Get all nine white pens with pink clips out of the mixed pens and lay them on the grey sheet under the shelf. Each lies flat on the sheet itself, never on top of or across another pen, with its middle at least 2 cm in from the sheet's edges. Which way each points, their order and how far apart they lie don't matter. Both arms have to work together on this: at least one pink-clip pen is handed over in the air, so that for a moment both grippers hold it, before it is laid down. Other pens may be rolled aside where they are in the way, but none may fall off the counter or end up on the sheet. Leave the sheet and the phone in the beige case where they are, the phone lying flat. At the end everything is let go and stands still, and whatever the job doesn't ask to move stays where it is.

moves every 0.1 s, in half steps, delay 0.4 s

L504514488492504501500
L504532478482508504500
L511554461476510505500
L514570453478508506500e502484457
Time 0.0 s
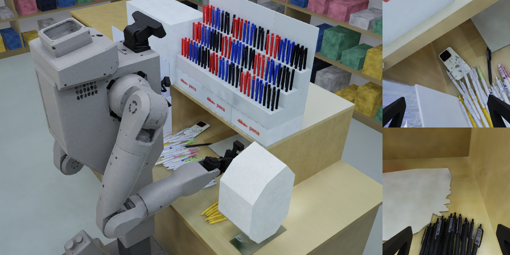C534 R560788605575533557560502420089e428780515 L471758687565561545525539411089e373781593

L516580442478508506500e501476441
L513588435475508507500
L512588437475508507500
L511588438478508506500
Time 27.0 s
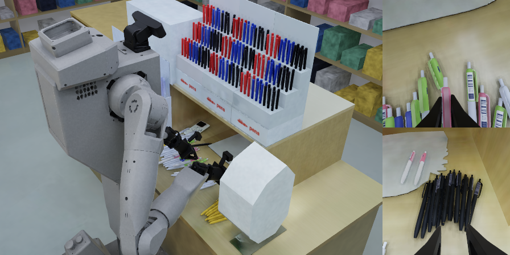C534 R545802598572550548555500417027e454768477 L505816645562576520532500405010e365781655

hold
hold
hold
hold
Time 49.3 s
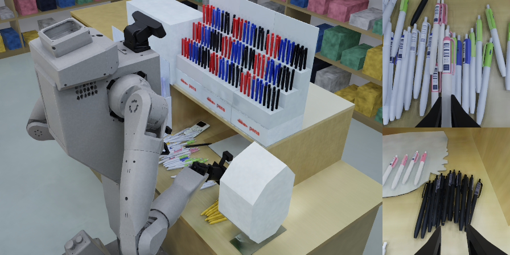C534 R545802598572550548555500417027e454768477 L471813651558576530552494415010e331766631

L497502500
hold
hold
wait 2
L524500505
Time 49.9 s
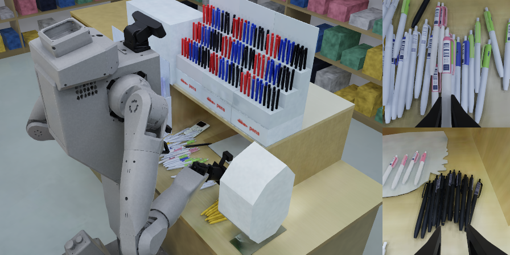C534 R545802598572550548555500417027e454768477 L471812651558576530552494415010e331765631

L548500508503500500500
L590496516
L616490518
L631488525502500497500
L638486525e641570497
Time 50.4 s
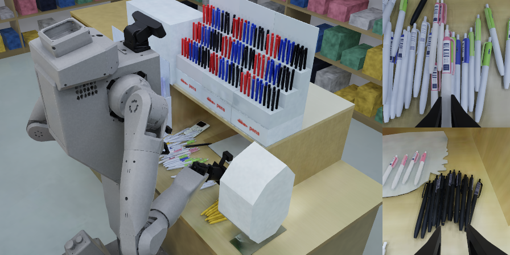C534 R545802598572550548555500417027e454768477 L472814651556577530552495415010e334767630

L642490523504502498500e648560502
L645490522e651552504
L648492522e653542511
L650492526504500498500e653534516
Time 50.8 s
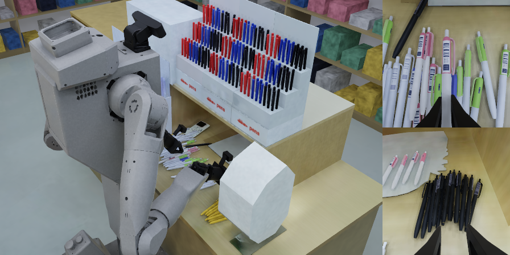C534 R545802598572550548555500417027e454768477 L490814655556577531552496415010e352778629

L648496525e652524520
L649498523e649514523
L648506522503502500500e644506527
L645510522e640498529
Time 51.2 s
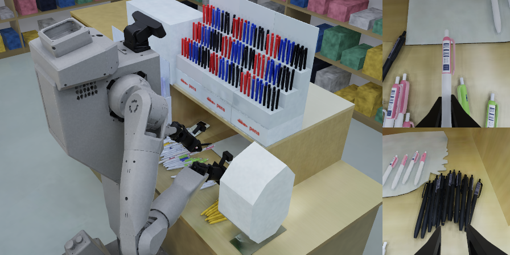C534 R545802598572550548555500417027e454768477 L513814658556576532552497414010e376787629

L629520521e622492530
L613528519e603488532
L571530512
L537528507
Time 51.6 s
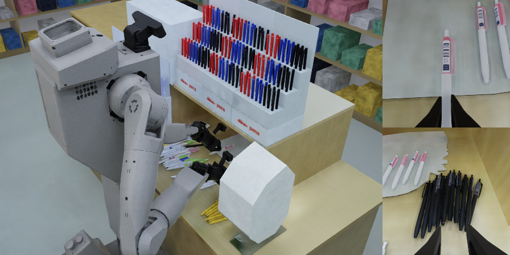C534 R545802598572550548555500417027e454768477 L537817662556576533551499414010e399789633

L512518501501500498508
L502510504502500501508
L502496504501500498507
L502494501
